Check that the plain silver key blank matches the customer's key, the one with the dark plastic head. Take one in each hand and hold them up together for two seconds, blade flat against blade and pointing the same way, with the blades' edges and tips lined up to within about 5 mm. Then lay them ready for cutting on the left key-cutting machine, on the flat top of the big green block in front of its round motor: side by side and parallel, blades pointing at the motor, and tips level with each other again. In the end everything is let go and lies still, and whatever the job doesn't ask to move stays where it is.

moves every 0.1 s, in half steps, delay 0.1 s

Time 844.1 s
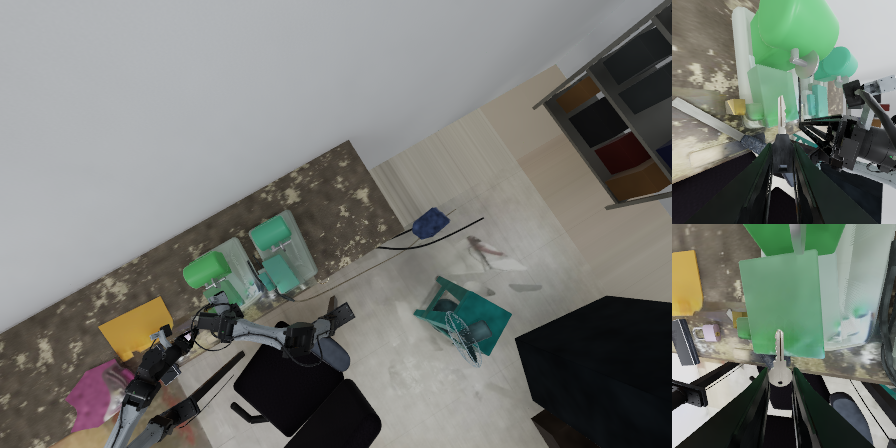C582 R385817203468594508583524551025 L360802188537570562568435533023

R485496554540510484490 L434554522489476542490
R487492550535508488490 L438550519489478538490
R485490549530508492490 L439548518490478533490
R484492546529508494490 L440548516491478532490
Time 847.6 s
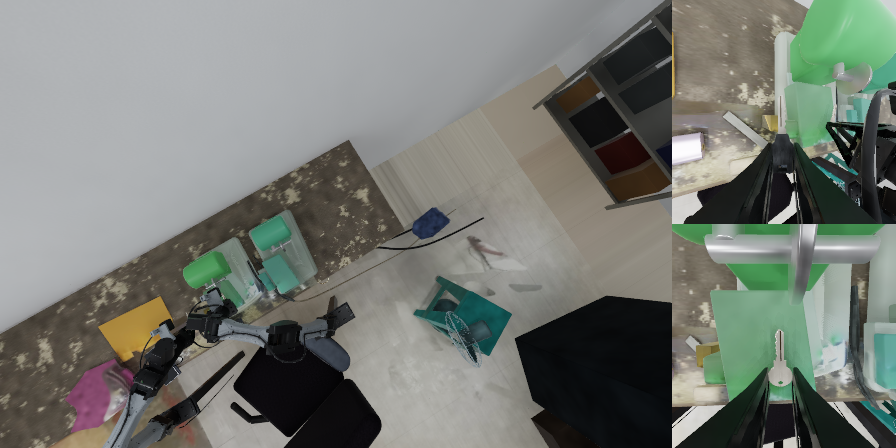C582 R381824212482593531586499550025 L352810191510581558578458546023

R506520501
R506516501
R506514501
R506510501
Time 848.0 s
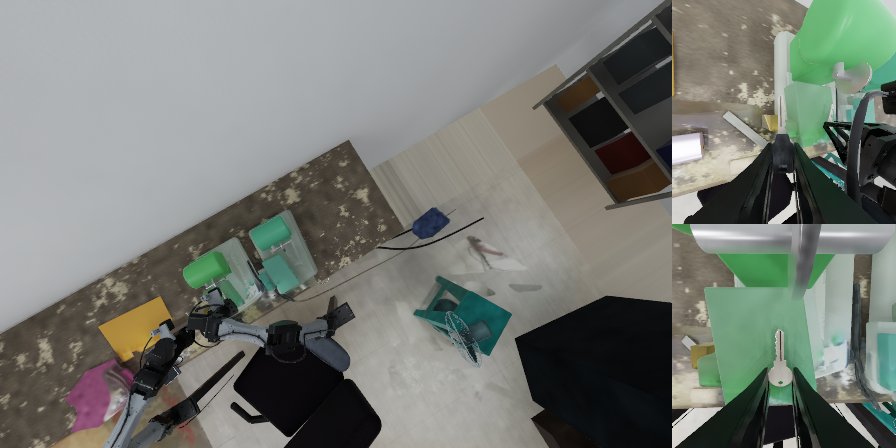C582 R381825212483593531586499550025 L352810191510581558578458546023

R506510501
R506512501
R506512501
R505508503
R502502501
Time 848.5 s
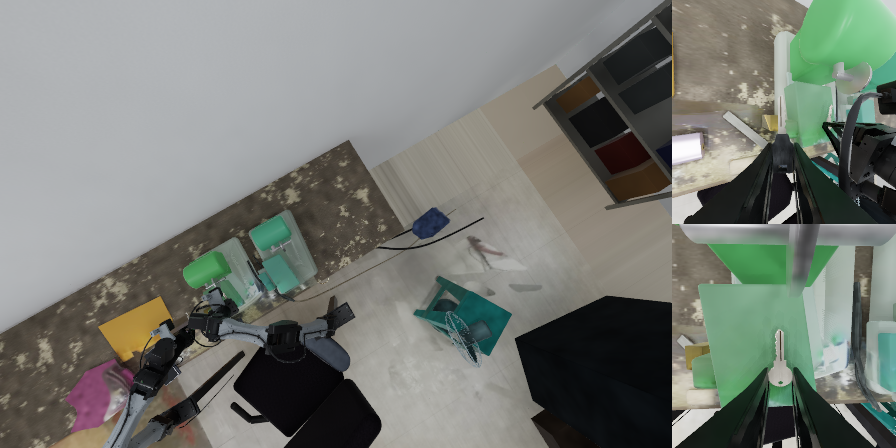C582 R381826212484594531586498550025 L352810191510581558578458546023

hold
hold
hold
R500498500500502500521
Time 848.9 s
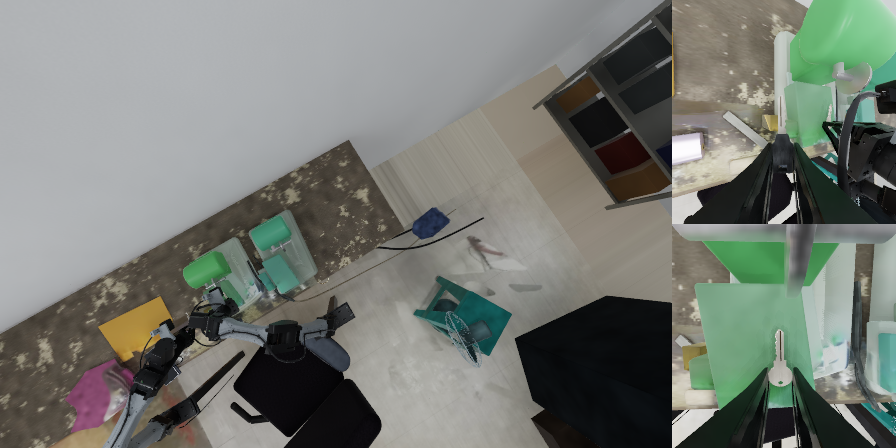C582 R382826212484594531586498551025 L352810191510581558578458546023

R500498500502502501521
R500498500502502501518
hold
hold
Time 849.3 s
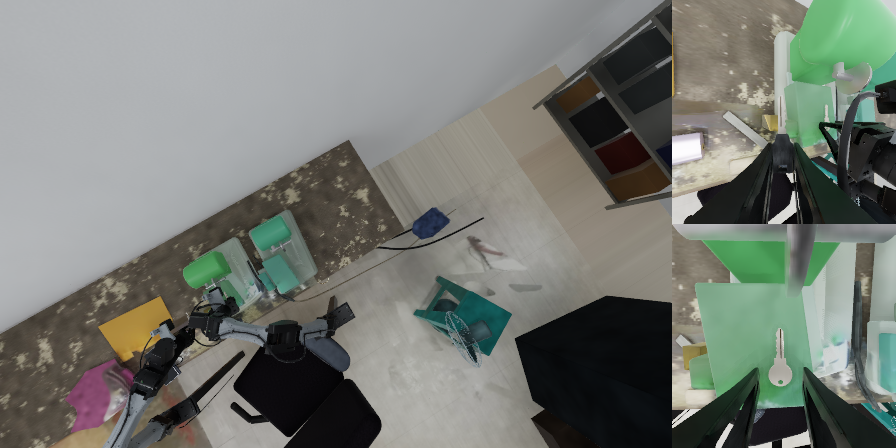C582 R382826212484594531586499551045 L352810191510581558578458546023

hold
R500494500
R500488500
R501480498
R502474497
R501462491 L508500507497500505490
R498450487501500505500 L521500512495500509490
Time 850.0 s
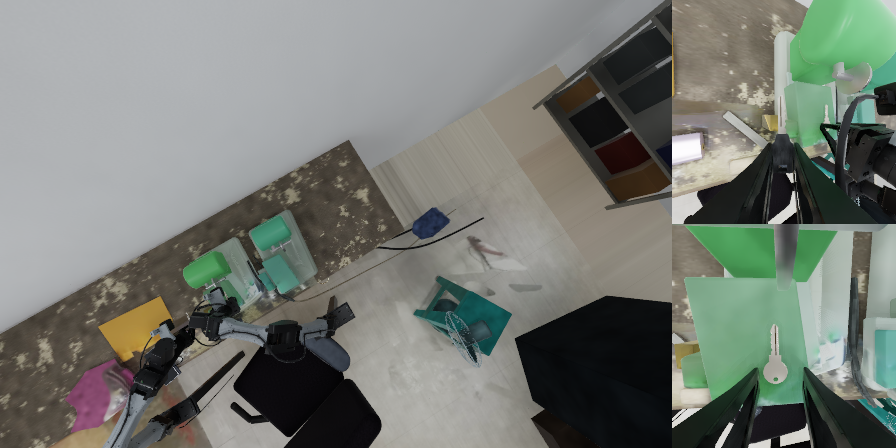C582 R384826212487594530587496550045 L351811191510582556579459546023

R503438483500500512500 L530496529496500514490
R499442486502500513500 L526484531503500511490
R497446489502500513500 L513476526508498507490
R498452492500500512500 L500476521509496505490
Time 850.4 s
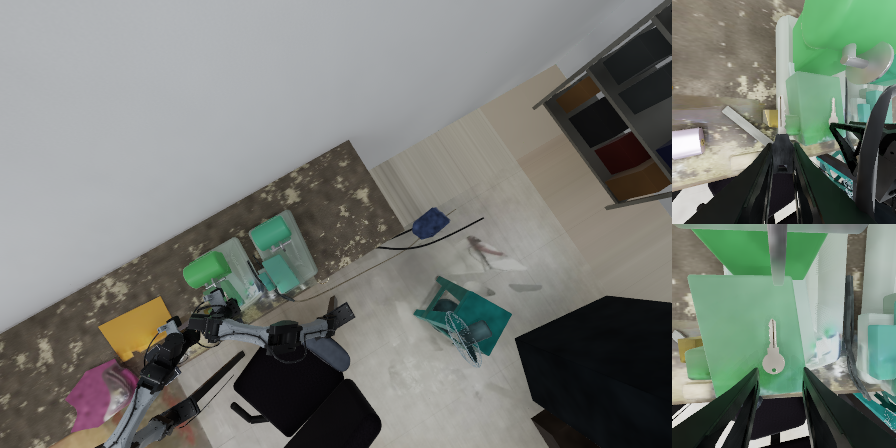C582 R384824211487595530587496549045 L355814192507586551581465547023

R495458493501500510500 L501476519510496503490
R495458493501498510500 L502478517508496502490
R494458494500498512500 L502480517508498502490
R491460495502498513500 L502484513506498501490
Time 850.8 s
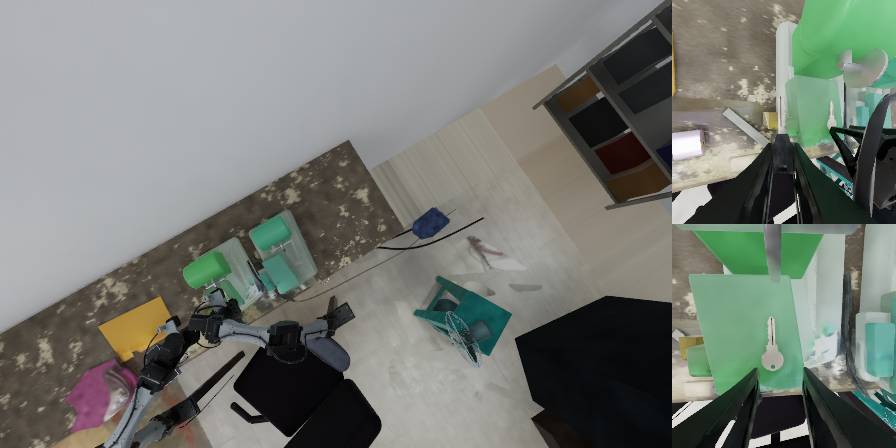C582 R385823211487595530587496549045 L355812193506585553581465547023

R493468496501500510500 L499492509
R495486497 L501498505
hold
R502506501
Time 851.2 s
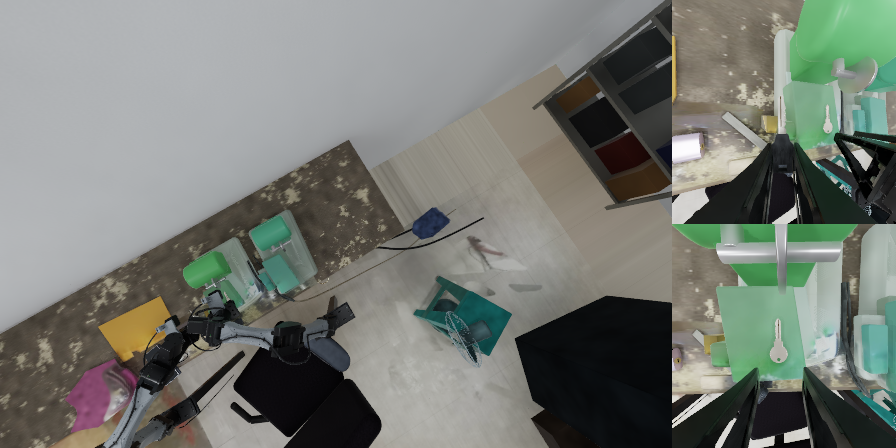C582 R384818210482594530587501550045 L355811194505584554581465547023

R502506501
R502506501
R502506501
R502506501
R502506501
R502506501
R502506501
R502506501
R521494500497500501500
R540482498495500504500
R562470504494500510500
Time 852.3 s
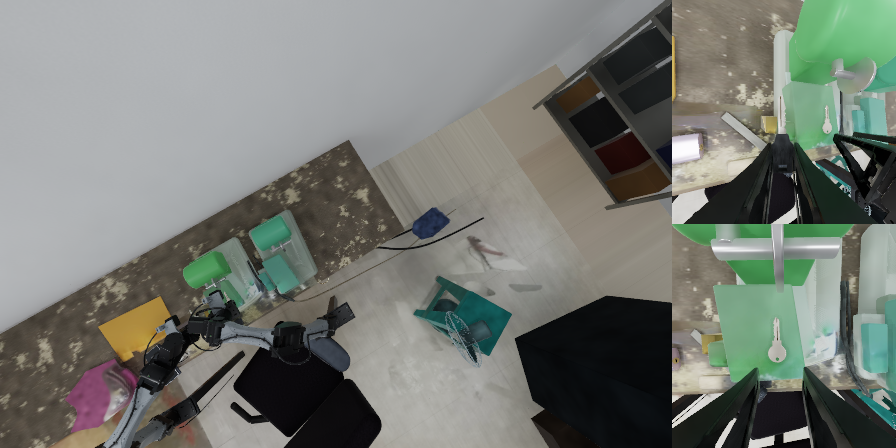C582 R386819210483594530587500550045 L355811194505584555581465547023

R571458509491498516500
R558468511490498513500
R560478516489496510500 L509500505497500505490
R565490515488494509500 L519500511495500509490
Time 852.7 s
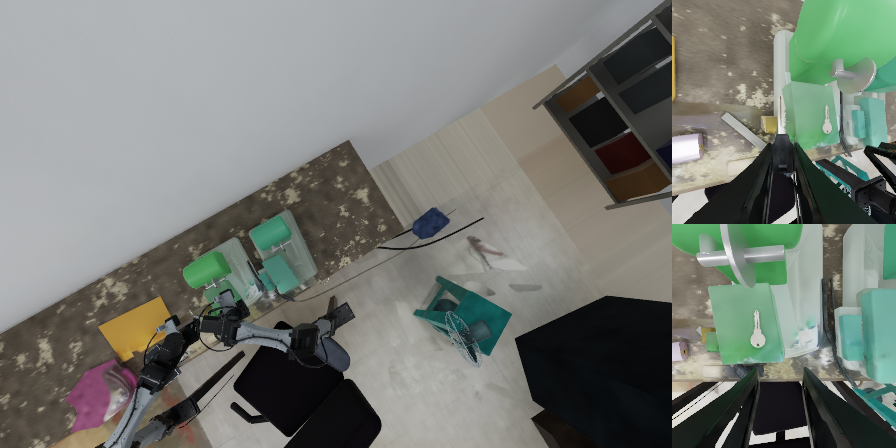C582 R396812211475593529587509548045 L355811194505584555581465547023

R558494511490494506500 L519502511494500510490
R559484514489494510500 L518502513495498513490
R564486514488492512500 L519500516494498515490
R557492513490494508500 L515500514496498511490
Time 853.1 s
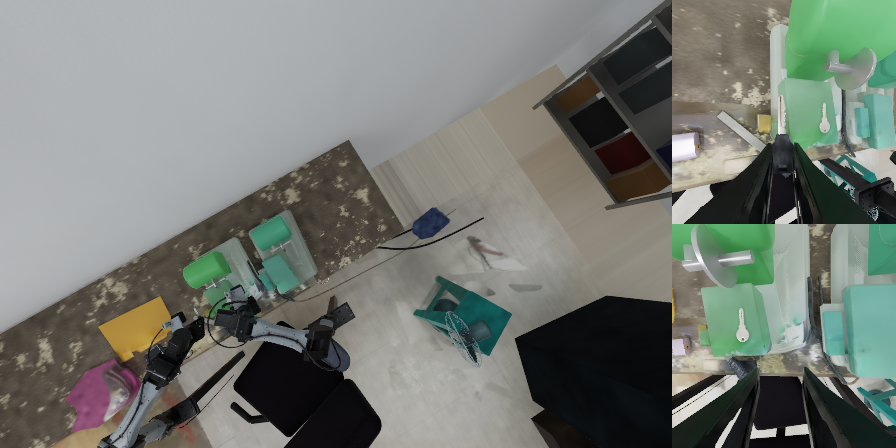C582 R406809214470592525587515547045 L360811196501586551583471547023

R556488512489492510500 L517502515495498513490
R560490512489490510500 L517504515493496517490
R554496511489492507500 L516504516496496514490
R549492508490490508500 L519510516495498516490
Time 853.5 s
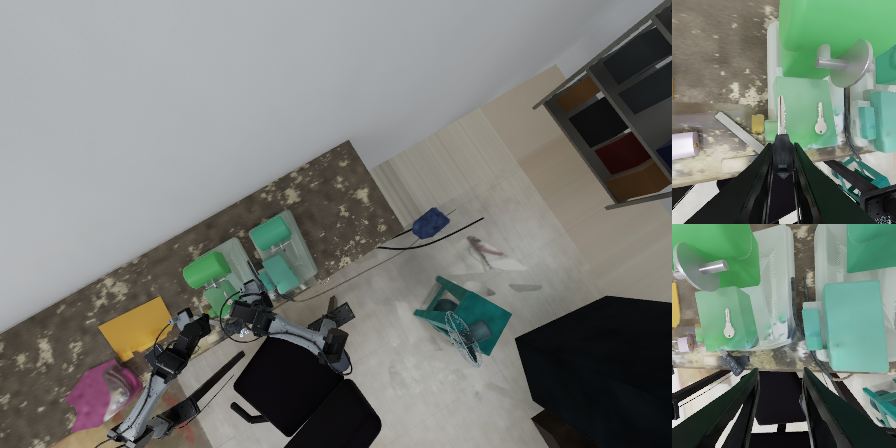C582 R417806218465591523586522546045 L365812199496588548585478548023

R547498507489490507500 L518512517494498518490
R537504503491490504500 L514508515496498514490
R520506493492490502500 L514516515495496516490
R507510488493490500500 L513516514493496517490
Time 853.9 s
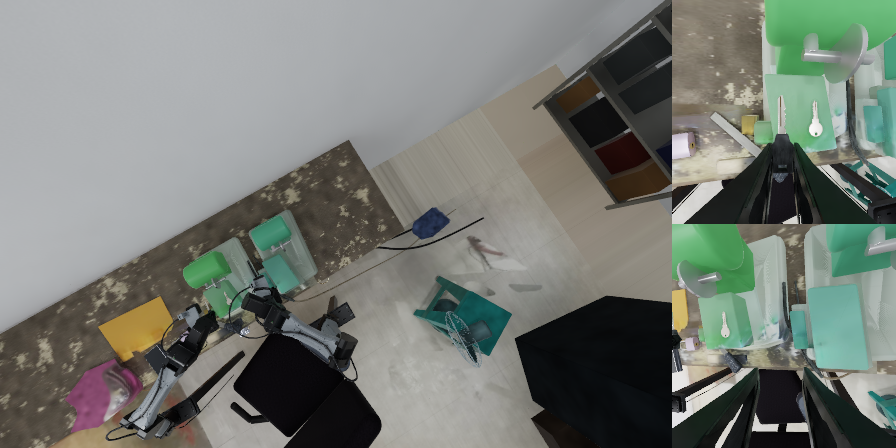C582 R424804222460589522585527545045 L369814202490589544586485548023

R504512489492492498500 L511514513496496514490
R504510493494494499500 L508518510496498514490
R504510493495494497500 L503516506496498514490
R503510495495494497500 L502512508497498512490
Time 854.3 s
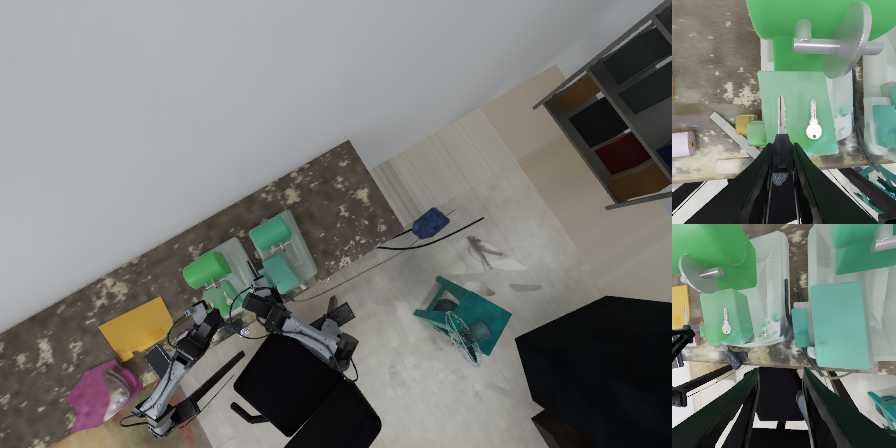C582 R424804221460589520584527547045 L372816203484590541587493549023

R503508495497496498500 L499516506496498511490
R502508497 L498516503496498511490
R501506498 L498516503497498510490
L499516502497498510490
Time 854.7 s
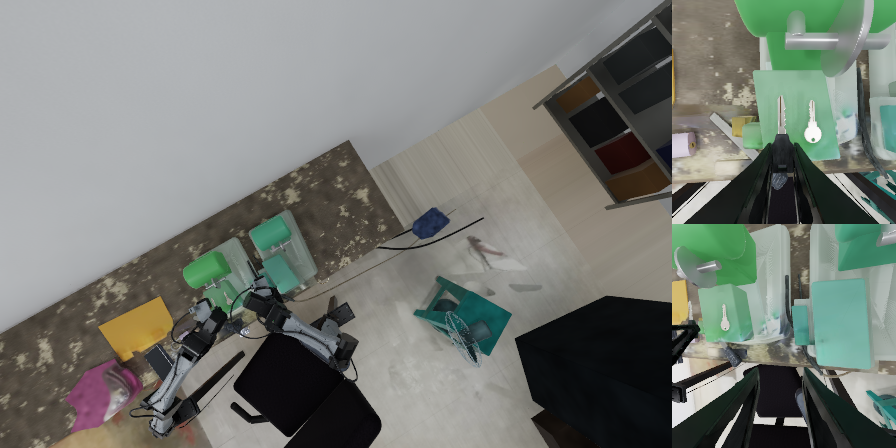C582 R424805220460590518583527548045 L373819205481590539587497549023

L497516501497498510490
L495512501498498508490
L494508499498498508490
L492504498499498506490
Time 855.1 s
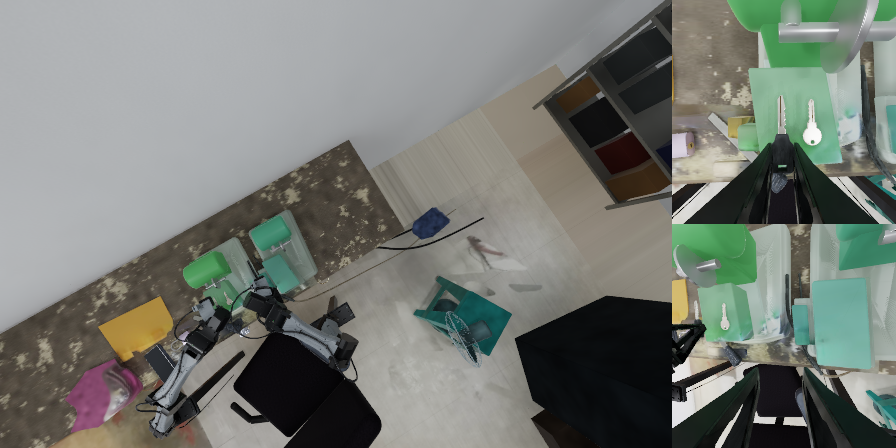C582 R424805220460590517583528548045 L374820205478590538587500549023

L492504498
L492504498
L492504498
L492504498
